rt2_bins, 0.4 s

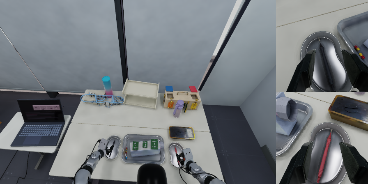R 273 -211 91, 78 32 -53, 37 -93 -1, 44. L 311 261 91, 77 -35 -54, -40 -92 2, 45. Camera -75 47 1052, 68 3 -73, 5 -100 0

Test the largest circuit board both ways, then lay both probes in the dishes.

1 128 128 128 128 128 128 114 128 128 128 128 128 128 113
